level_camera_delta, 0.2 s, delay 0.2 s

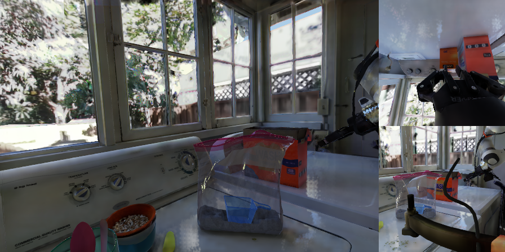R 539 160 736, -47 58 66, -82 -1 -57, 29. Camera 310, 0 8 100, 100 6 0

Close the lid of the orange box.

R502506510500501498501
